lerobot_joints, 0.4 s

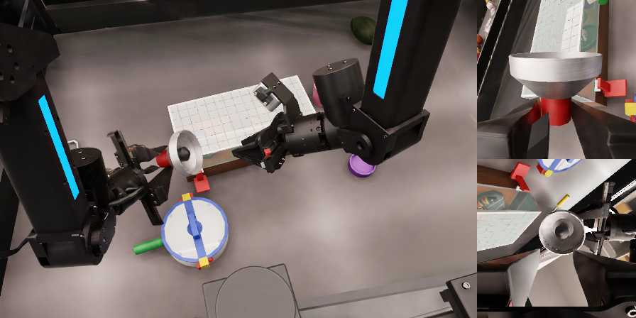R joints 15 140 37 58 -43 0, 317 -41 211, 32 79 -52, -66 58 48, 36. L joints -11 158 41 84 28 -109, 363 93 151, 63 -60 -50, -71 -17 -69, 30. Camera 32 38 713, 47 -11 -88, -24 -97 0
{"right_j1.pos": 14.7, "right_j2.pos": 139.7, "right_j3.pos": 37.1, "right_j4.pos": 58.4, "right_j5.pos": -43.4, "right_j6.pos": 0.3, "right_grip.pos": 43, "left_j1.pos": -11.5, "left_j2.pos": 158.1, "left_j3.pos": 41.3, "left_j4.pos": 83.9, "left_j5.pos": 27.8, "left_j6.pos": -109.1, "left_grip.pos": 36}

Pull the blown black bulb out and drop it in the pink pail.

{"right_j1.pos": 15.9, "right_j2.pos": 140.6, "right_j3.pos": 38.8, "right_j4.pos": 58.2, "right_j5.pos": -42.6, "right_j6.pos": 1.2, "right_grip.pos": 43, "left_j1.pos": -13.3, "left_j2.pos": 157.0, "left_j3.pos": 43.5, "left_j4.pos": 83.6, "left_j5.pos": 30.8, "left_j6.pos": -101.5, "left_grip.pos": 0}
